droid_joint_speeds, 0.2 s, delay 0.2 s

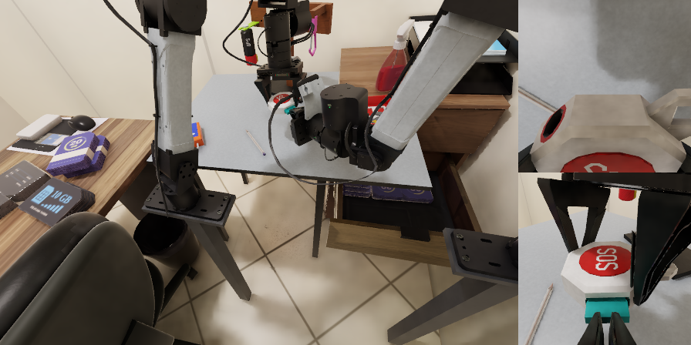R joints 67 117 41 66 24 1, 251 104 103, 73 67 -16, 68 -73 6, 7. L joints -25 114 94 -79 7 -21, 300 146 105, -20 -5 -98, -5 -100 6, 72. Camera -241 4 438, 62 29 -73, 28 -95 -14

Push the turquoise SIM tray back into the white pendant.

[-0.03, 0.05, 0.12, -0.06, -0.03, -0.01, 0.93, 0.00, -0.02, -0.03, 0.00, 0.00, 0.01, 0.69]
